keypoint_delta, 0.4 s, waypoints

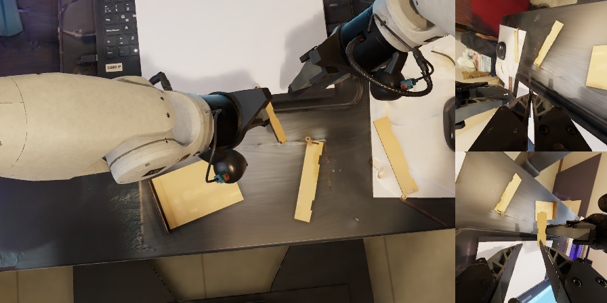R 105 822 255, -58 78 -24, -72 -63 -28, 38. L 56 837 218, 61 75 26, -68 67 -30, 2. Camera 951, 0 98 20, 100 0 0

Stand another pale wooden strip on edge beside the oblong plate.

R553507453594524538565563530 L521495481411543463412562463
